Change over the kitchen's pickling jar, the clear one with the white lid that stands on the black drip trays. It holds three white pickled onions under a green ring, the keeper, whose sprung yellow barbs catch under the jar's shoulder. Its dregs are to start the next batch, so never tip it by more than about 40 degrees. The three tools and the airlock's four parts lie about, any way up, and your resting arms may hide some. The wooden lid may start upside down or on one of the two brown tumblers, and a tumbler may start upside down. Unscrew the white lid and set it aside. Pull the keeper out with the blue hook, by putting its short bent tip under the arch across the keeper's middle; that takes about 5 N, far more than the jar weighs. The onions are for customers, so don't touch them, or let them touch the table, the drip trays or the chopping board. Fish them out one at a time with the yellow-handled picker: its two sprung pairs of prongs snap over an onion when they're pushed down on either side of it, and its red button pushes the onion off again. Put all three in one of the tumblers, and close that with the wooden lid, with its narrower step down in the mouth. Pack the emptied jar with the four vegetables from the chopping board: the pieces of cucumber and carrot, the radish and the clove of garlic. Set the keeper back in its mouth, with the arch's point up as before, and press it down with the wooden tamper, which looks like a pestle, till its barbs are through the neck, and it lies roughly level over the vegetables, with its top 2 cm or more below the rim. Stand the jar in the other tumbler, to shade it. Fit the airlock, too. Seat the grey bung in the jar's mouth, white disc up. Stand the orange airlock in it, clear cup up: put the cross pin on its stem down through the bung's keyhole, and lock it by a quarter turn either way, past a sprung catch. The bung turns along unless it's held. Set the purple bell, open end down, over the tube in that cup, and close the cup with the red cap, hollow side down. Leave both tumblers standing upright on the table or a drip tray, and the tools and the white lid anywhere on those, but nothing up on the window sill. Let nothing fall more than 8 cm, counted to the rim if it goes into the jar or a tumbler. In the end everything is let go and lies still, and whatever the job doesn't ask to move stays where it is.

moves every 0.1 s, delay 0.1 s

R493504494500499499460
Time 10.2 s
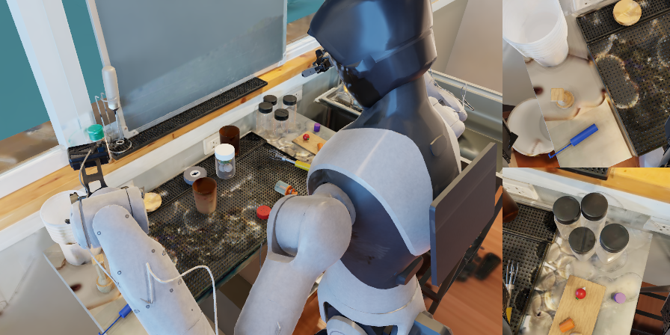C540 R548653560426554539545497589121e650670520 L430651401467557575591499541121e496667319

R486509487499499499461
R474516475499497498473e504481506
R465521467499496497492e497480510
R462526463500495494500
R458524461500494496500
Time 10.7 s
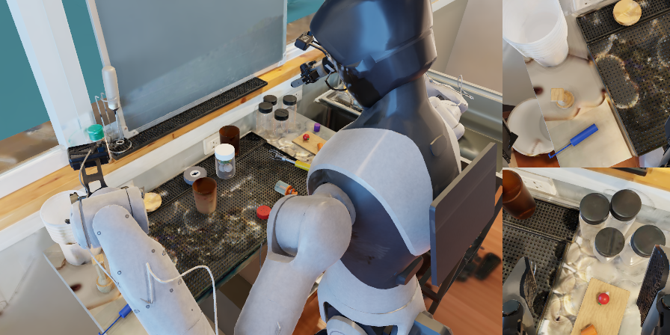C540 R536662549427559535541497591083e646667523 L430651401467557575591499541121e496667319

R455523457498494497500
R454524456498494497500e458506513
R454524455498493497500e458502512
R456524458499494497500
R456524458498494496500
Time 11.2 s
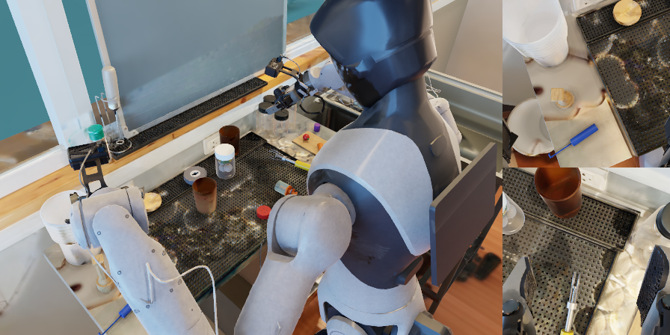C540 R515674529428564528534497594083e626671528 L430651401467557575591499541121e496667319

R455525456498494496500
R455524457498494497500e453499501
R457525457498494496500e455496499
R464521466499495497500
R469517471499496498500
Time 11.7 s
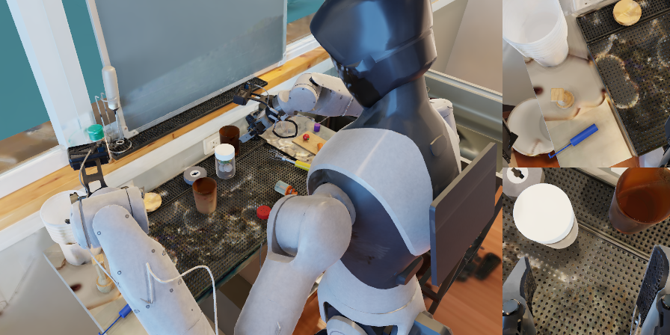C540 R496686511430569520526498597083e606672528 L430651401467557575591499541121e496667319

R479512480
R485507485499498499500e483494498
R492503493e492493501
R497500499
hold
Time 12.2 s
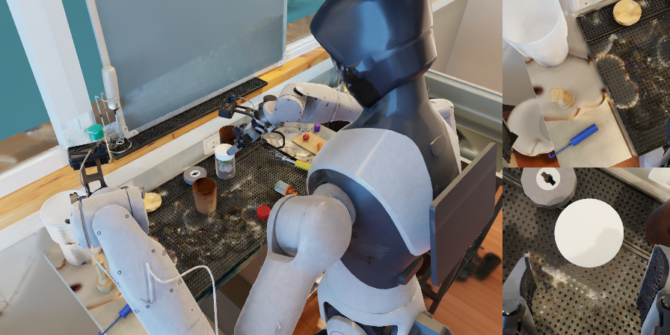C540 R488690504431570517522499597083e597672527 L430651401467557575591499541121e496667319

hold
hold
R492508502 L504501510501501500465
R485516504 L507501519502503500465
R484520503 L514503537504506500476
R485518502 L519504550506508501494
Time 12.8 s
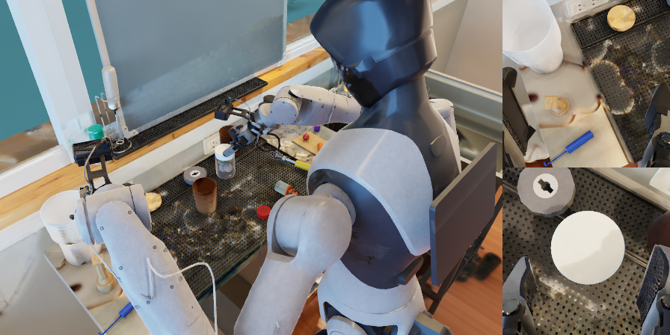C540 R484695505431570517523499597083e595673526 L432651409469553579593497538087e495665319

R492510501500500499460 L524507557506510501500
R498505500500501499460 L526507559506510500500e488482501
R500501500500500500460 L528509557506510500500e486479501
R500501500500500500460 L530513555505510500500
R500500501500500500460 L532516551505509500500
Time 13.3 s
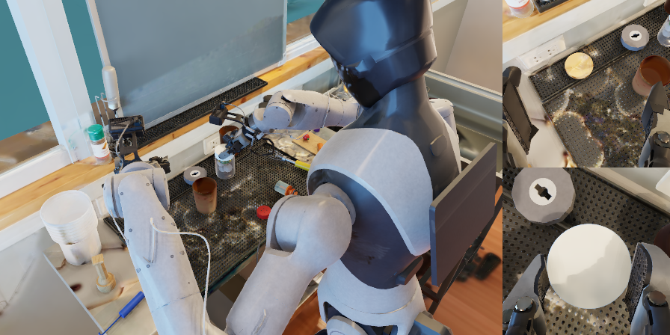C540 R481697505431570517523499597062e593675524 L443652436481543588597495523087e490659320

R500500501500500500460 L535518549505510500500
R500490499 L539521545505510500500
R501480497 L540523542505509500500
R507464490501497501490 L544527538505510500500
R514455485501494501490e502472512 L546530535505510501500
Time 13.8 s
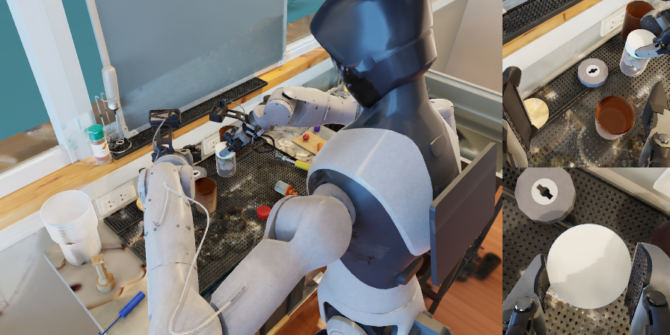C540 R483693504432571517522499597062e593672525 L460659461495530595600495507087e481644325

R524455482501492501490e512471514 L550534530504509500500
R531459483501490501490 L554537526503510500500
R529467484501490501490 L554538524503510500500
R525471488501492502490 L553537524504509500500
R518480491501494501490e516478509 L547532520503508500500
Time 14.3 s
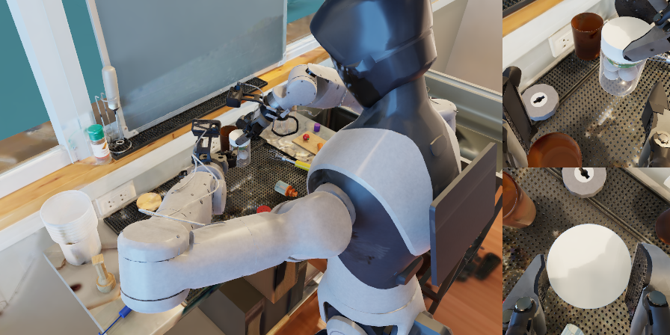C540 R495675495430571506507499600062e598663530 L483673477509519598600497492087e469623344

R513485494501496501490e515476508 L539527517502508500500
R506491501 L525517512502505500500
R502496501 L516512508501503500500
L508506503
Re503493502 L502502501
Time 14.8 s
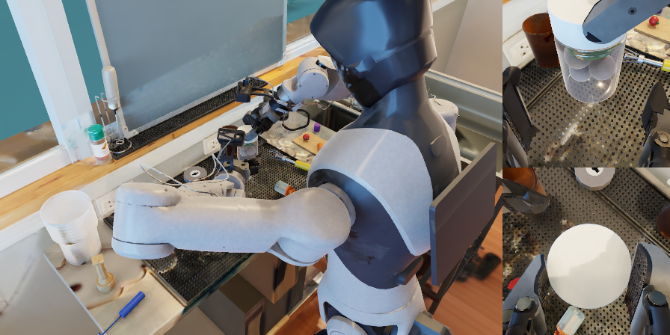C540 R499671493430571503502498600062e602656533 L498683483518515597598497482087e462623364

Re503493502
R500499502
hold
hold
hold
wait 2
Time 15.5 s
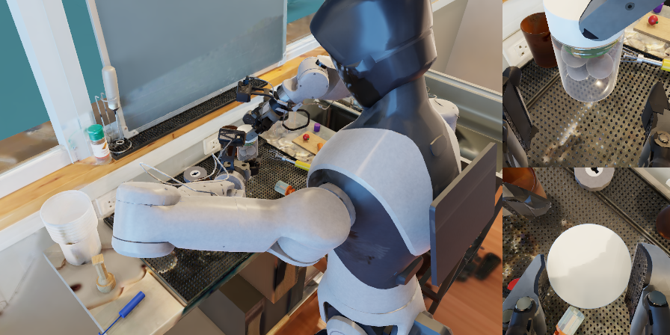C540 R499670493429571503502498600062e603655533 L498683484518515597598498482087e462623365

hold
hold
L502501508
L503502517
L504503523
Re504490502 L505504525
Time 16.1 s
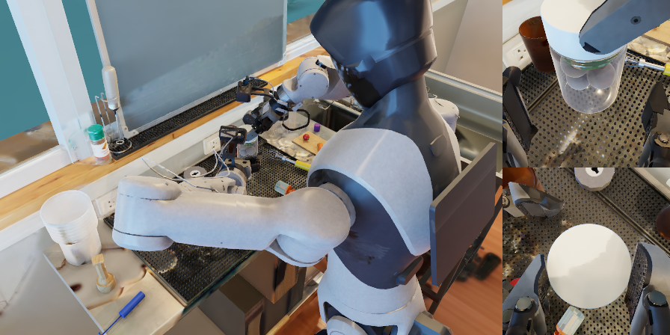C540 R499670493429571503502498600062e603654533 L498683489518515597598498483087e461623370

Re505488502 L504504521
R501499502 L504503516
L501502508501500500460
L501501503501500500460
L500501500500500500460
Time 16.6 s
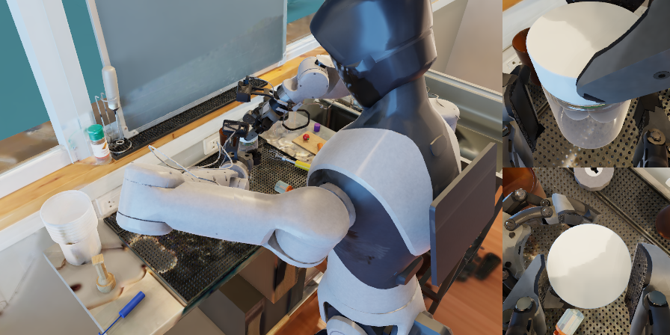C540 R499670493429571503502498600062e604652533 L499684496518514597598498482062e461625378

L500501500499500500460
L500501500499500500460
L500500500500500500460
R500500498500491500490 L501500500500507500490
R500500498500483500490 L501501499500515500490
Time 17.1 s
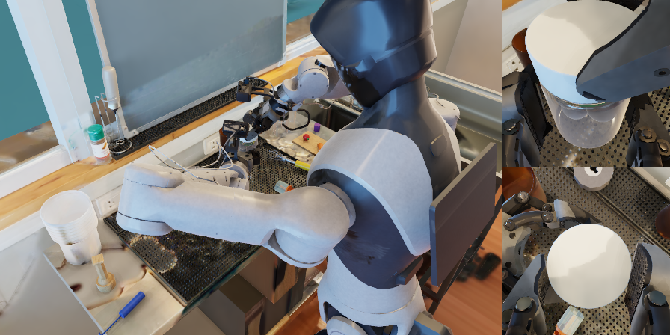C540 R500671493430571500497497600062e605652534 L500684496522514596598497478061e461624378

R499499499499478501490 L500499500500519501490
R499498500499476501490 L499499500500521501490
R499498501498476500490e506499501 L500499501500521501490
R498499501498476500490e500497500 L499500501501521501490
R499499502499476500490 L499500501501521501490
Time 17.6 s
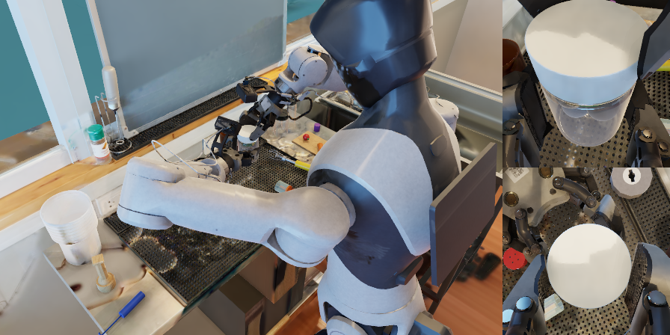C540 R500670492437571468454498589062e608654534 L501684495556514581582497443061e461624382

R498500502500476500490 L499500501500521501490
R498500503500476500490 L499500501500521501490
R498500503500476500490 L499500501500521500490
R498500504500481500490 L499501502500517500490
R498501504500485499490e485485499 L499502502501514500490
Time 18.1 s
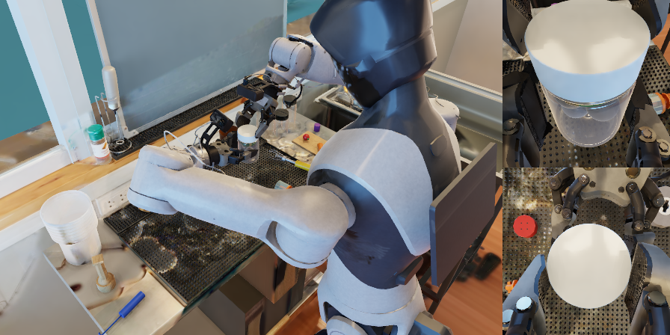C540 R501669491456570444420498560062e602652533 L502684495582515555556497417061e463627395

R498494503500492499490e493480500 L500501501501508500490e508497523
R498487504 L500499503e508488517
R499483503
R499483502
R499491502e501487500
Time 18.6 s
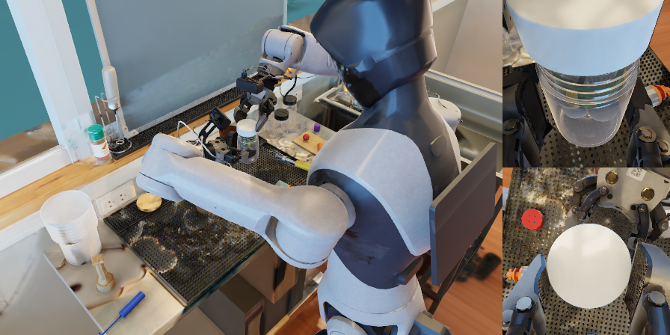C540 R500664492461570441416499554062e599646533 L502685496586514549550498413061e465627402

R499497501e502490500 Le503494504
R500501502 Le503494504
R500501502
hold
R500501502
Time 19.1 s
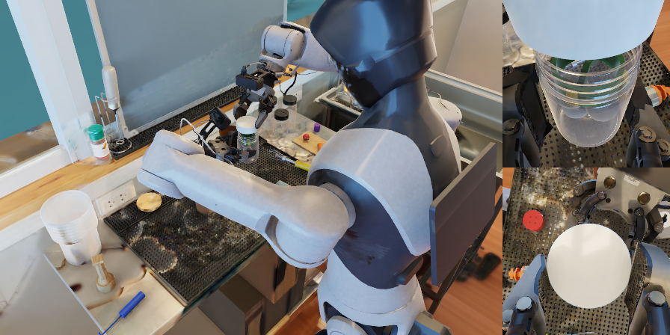C540 R500663492460570441416498554062e599643533 L502684496586515549550498413061e466626403

hold
hold
hold
hold
R506499510 L499503501500492500490
R512499520 L499507502500484500490
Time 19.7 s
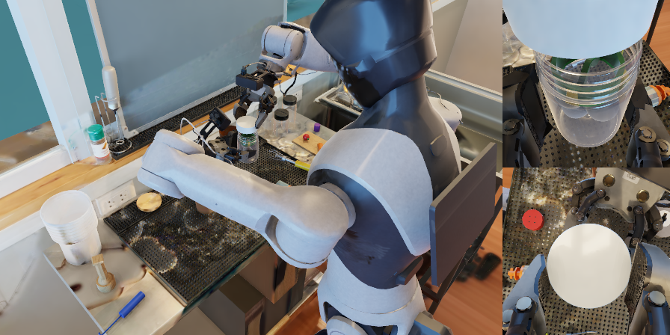C540 R501663493461570441416498554062e601643533 L502685497583514553554499416061e465625401

R517504534500505500490 L499511499499478500490
R520509540500508500490 L499511499499475499490
R513524536500515500490e534507503 L500511497499475498490
R503534528500520500490e532513501 L501511498499475499490
R498548518500523499490 L501512498499475499490
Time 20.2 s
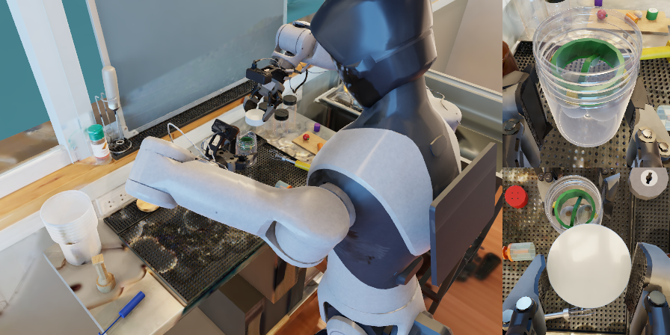C540 R506670509449570450428498570062e612646535 L499691497552514584585499448061e463623391

R493553513500526499490 L502512498499475498490
R492555510500527499490 L502516498499477498490
R493556509499526499490 L504517498499479498490
R493556508499525499490 L504522499499483498490
R493556507499525499490 L506526499500487498490
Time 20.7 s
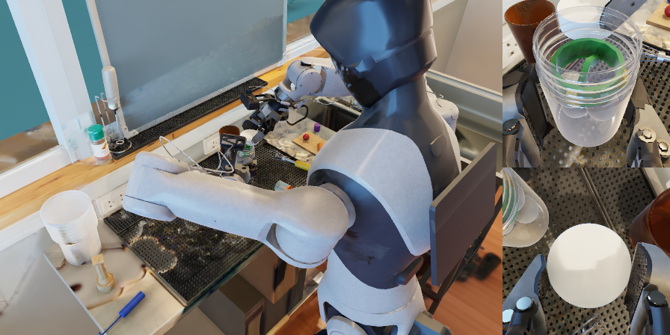C540 R500696517431570481471498596061e621656533 L498698497513515598599498487061e461629389

R495550503499517499490e498526494 L504530500500493499490
R497545498499509499490e496525494 L504532500
R498532497499504500490 L500524500e505509519
R499524497 L500517500e506501519
R500512498500500500516 L501509500499501501522
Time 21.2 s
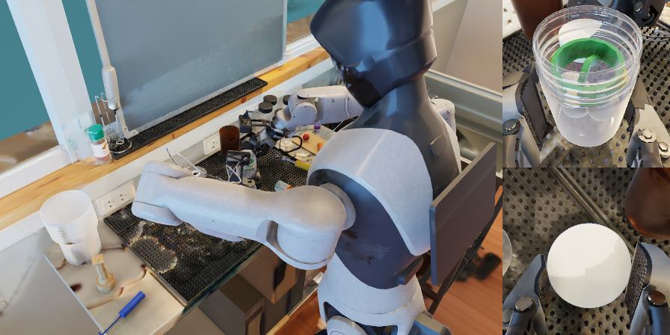C540 R499715519429570493488498599061e620665532 L499710496507514599600497493061e462638396

R500505498500500500516 L500503500500500500522
R499500499500500500514 L500501500500500500519
L500501500500500500505
hold
hold
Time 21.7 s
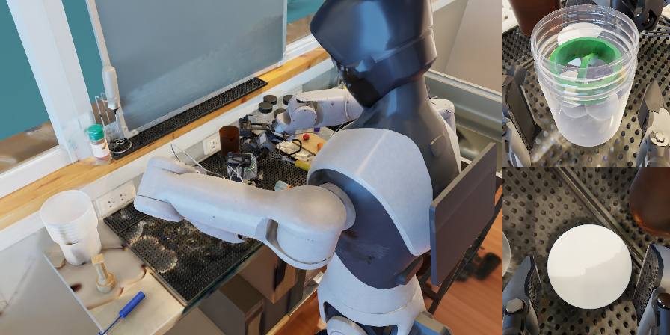C540 R499716518429570493488498599076e621665531 L499711496507514599600497493081e462638397

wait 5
R506489500 L501496492500497500500
R512477500499499501500 L501491484500494500500
R514471494497491507509 L503484469499490500500
R515473489495485511509 L503479459498487500500e495487481
R514482486493481513506 L502489456492498501463e499466483
R511488484493479514500 L498502459487510504463
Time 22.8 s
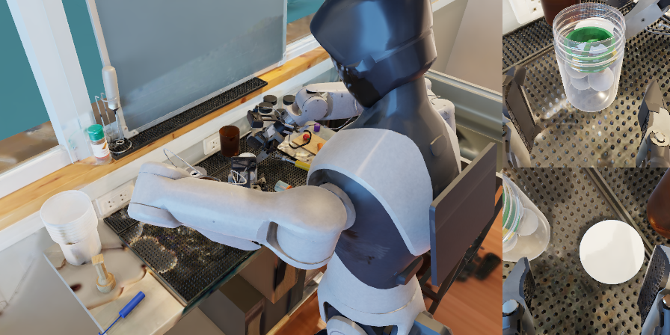C540 R504706513425562476471502596084e628663531 L500706483494518598600499506076e462633391

R507494485492479514500 L484509462484515508474
R504495486492480515500 L480514463482517509492
R501497486492480515500 L470515460481516510500
R499498485492479515500 L464516456481514510500e520454485
R497498488493484512500 L457516452480512511500e520462485
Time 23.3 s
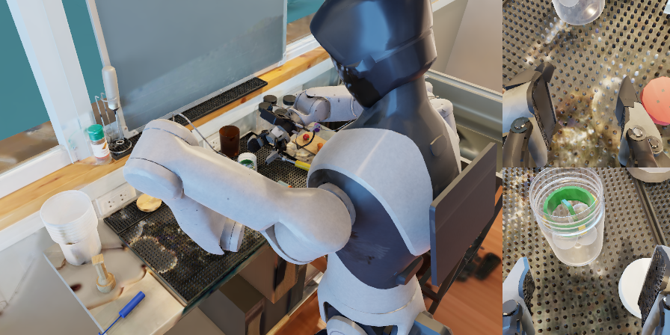C540 R508702504431533436432500574084e628667530 L492713460519551584596507474045e469606385

R497499491494489509500 L454516451480511510500
R498499495497494505500 L452512450480509510500
L451510448479507511500
L452505447479506510500e516480495
L452501447480505510500e513485492
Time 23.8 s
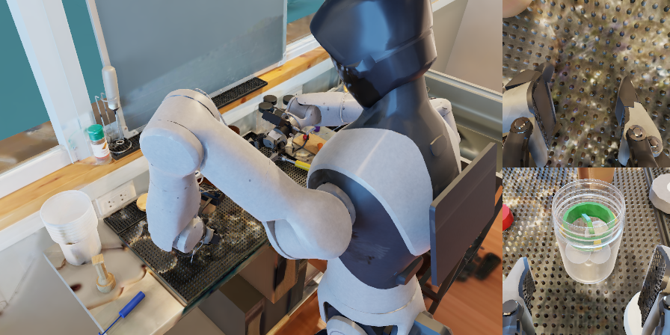C540 R507702502435524428425498567084e623671529 L473719436522578558589507456045e477593384

Re500490504 L452497449481503510500
Re499488505 L453495448481502509500
R501501502 L453492447481501509500e510490499
L452490446481500510500e507493497
L455489449482500509500
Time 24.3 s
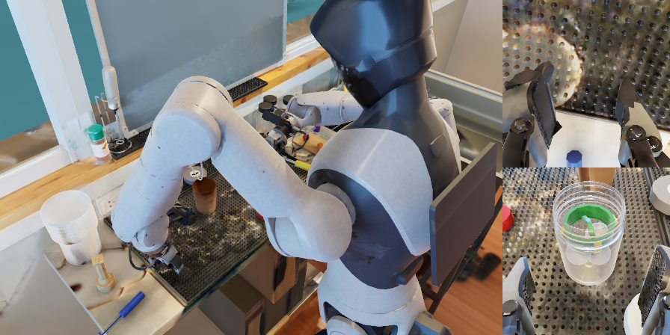C540 R507701502435524428425498566084e622668530 L449717406510597522586503449045e483587384

L457489450482501509500
Re499488504 L465491459485501507500
Re499487504 L472493466488500505500e498502498
L482496477492499504500e497501494
L489498487496499502500
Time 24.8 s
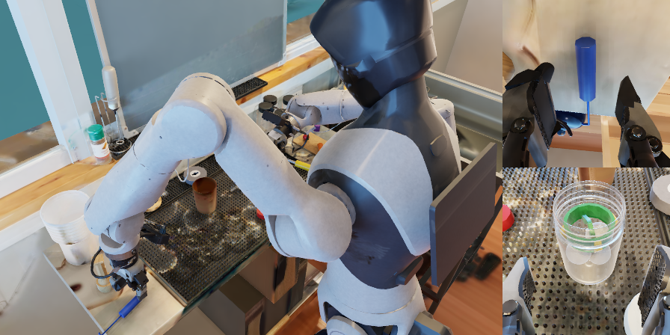C540 R507701502435524428425498566084e622666531 L433713387499600497585500447045e484586386

L496499495
L499500498
hold
hold
hold
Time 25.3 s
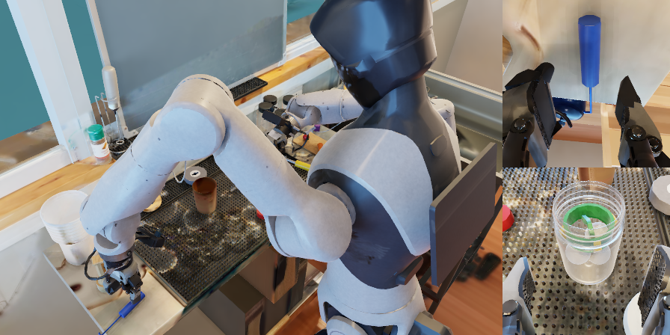C540 R507701502435524428425498566084e622666531 L431712386498600496585500448045e483587385

hold
hold
R495502494 L501512499
R490504489 L501523499
R486506482 L501526500
R484507479 L500523501
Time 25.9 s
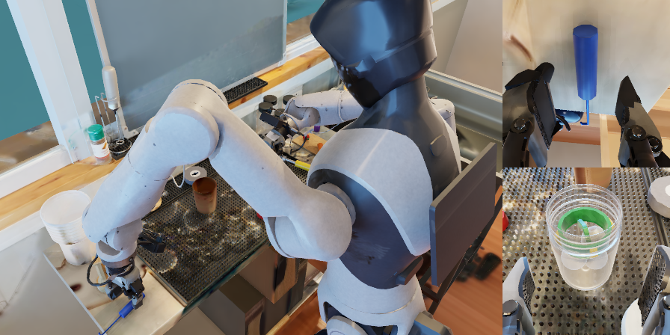C540 R503702499434524429426497567084e620666531 L432719385499600496585499448045e480590385

R487506481 L499513501500501501460
R490504485e489497501 L499505501500500501460e497503495
R495502492499500500460e493495502 L499500501500500500468e499500495
R498500496500499500460 L500500502501500500484
R500499498500500500460 L500500501501501500484
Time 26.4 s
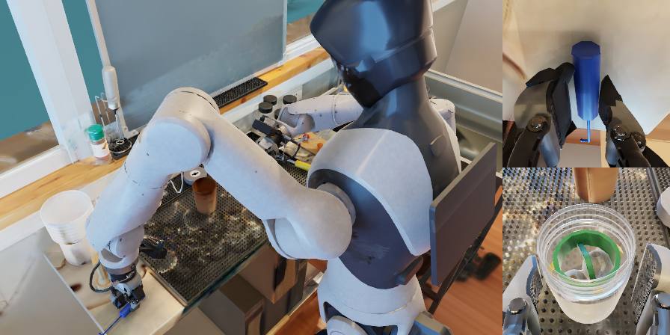C540 R499705494435524428426498567068e615666531 L432722385498600496585499448018e478592385

R500499498500500500460 L500500501500500500484
R500499498500500500460
R500500499500500500460
L500490500
L500479500
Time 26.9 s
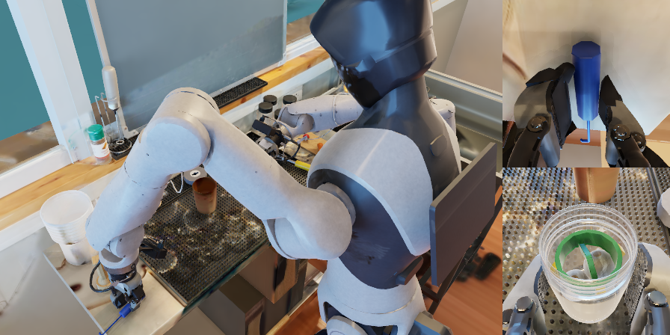C540 R499704493435524428426498567062e615666531 L432722385498600496585499448018e479592384

L503464508503500499490
L508456516506500498490
L518459533512500495490
Re497493502 L528465546516499491490e518484473
Re496491503 L534469553518499489490e513489472
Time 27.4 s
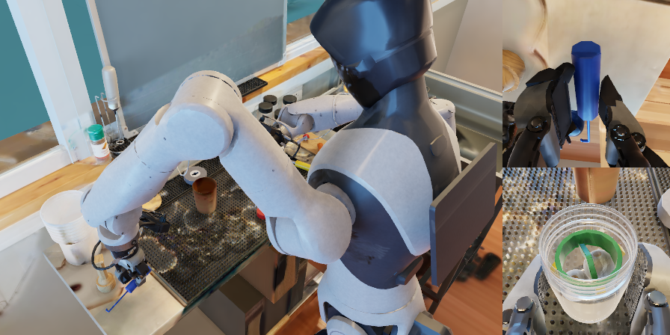C540 R499705493434524428426498567062e615666532 L440704397508599510586498448018e488583379

L533469556519500490490
L534470554519500490490
L535470554519499489490
L535471554519499488490
L535472554519500489490
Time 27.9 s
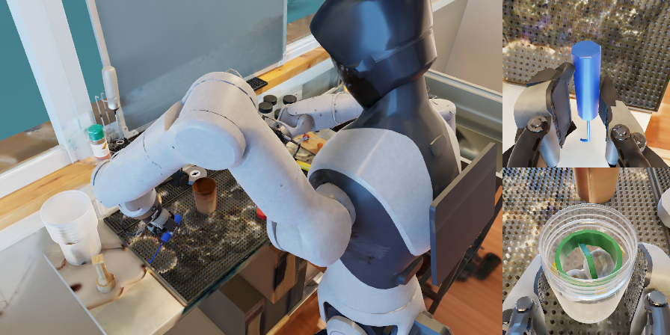C540 R499705493435524428426498567062e615664532 L457690425526587543586499450018e492580370

Re496492502 L536474553518500489490
Re496491502 L537474554518500489490
L537476554519500489490e488510490
L538478554519500488490e482514490
L539478554519500487490
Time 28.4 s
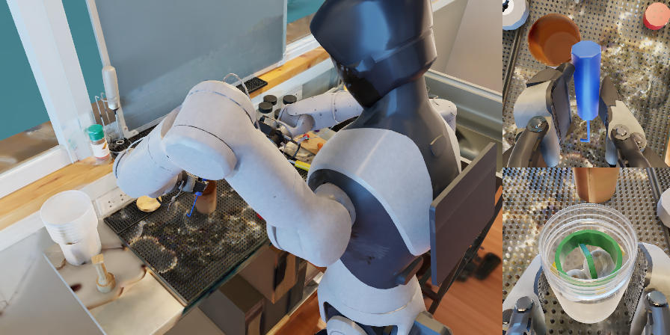C540 R499704493435524428426498567062e614662533 L475677453539561569587500450018e488583368

L539479554519500487490
L539482554519500487490
Re496492502 L540483554519500487490e470528515
Re496492502 L539484552518500488490e470531519
L538483550517500488490
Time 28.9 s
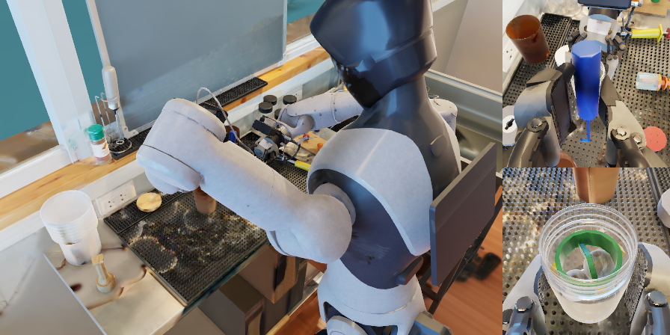C540 R499705493435524428426498567062e614661533 L493667481547525585587499451018e477593374

L531493541514501490490
L525504532511501492490
L513522518505500495490e485530525
L507535507e486531519
Re496492502 L501530502
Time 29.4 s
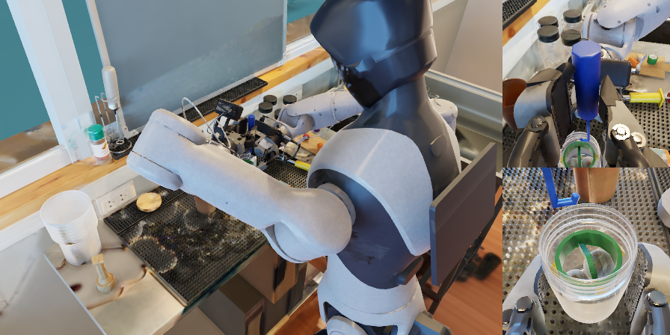C540 R499705493435524428426498567062e613660533 L503672495549505587587498451017e469605387

Re496492502 L500520501
L500508501
L500504500
hold
hold
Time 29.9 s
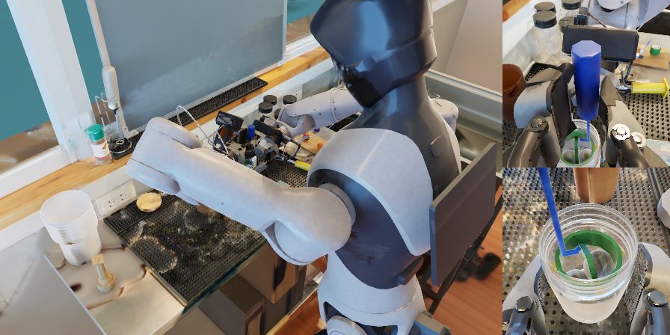C540 R499704493435524428426498567062e613658533 L503676495549505587587497451017e467611390

L499506499
L497512498
L498516498
L499516499
L497510501
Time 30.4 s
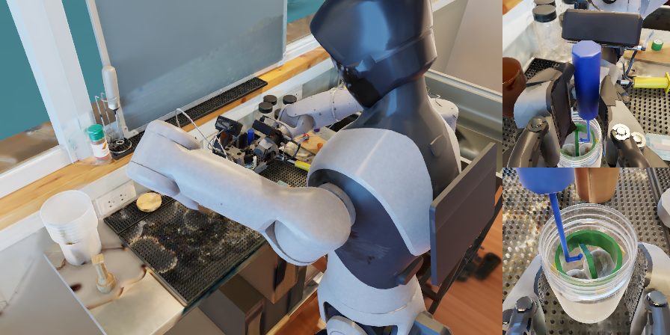C540 R499705493435524428426498567062e613658533 L503681495549505587587497451017e466613391

L494505502
L493501503
L494501503
L497493502
L499485500
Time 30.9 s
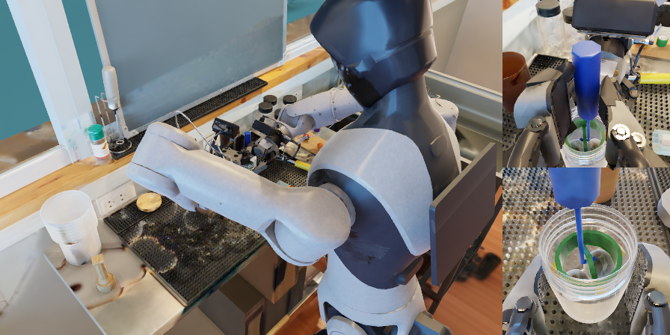C540 R499705493435524428426498567062e613658534 L500682496549506587587497451018e466613391

L500479500
L499477500e501492486
L500477500e500492485
L500476500
L500477500
